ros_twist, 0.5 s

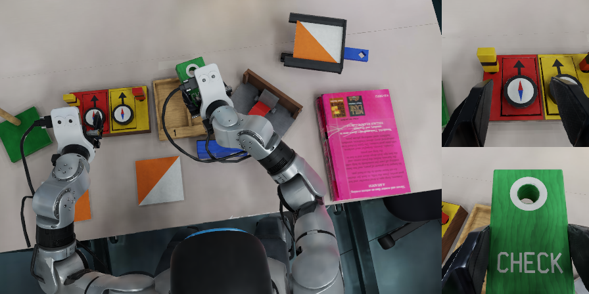R 413 15 85, 76 30 -57, 29 -95 -10, 60. L 362 252 106, 84 1 -54, 1 -100 0, 50. Camera 81 0 921, 22 -2 -97, -10 -100 0

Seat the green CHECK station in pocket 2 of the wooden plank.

right_twist: {linear: {x: -0.012, y: -0.010, z: -0.040}, angular: {x: -0.19, y: 0.21, z: -0.34}}
right_gripper: {position: 0.046}
left_twist: {linear: {x: 0.000, y: 0.000, z: 0.000}, angular: {x: 0.00, y: 0.00, z: 0.00}}
left_gripper: {position: 0.049}
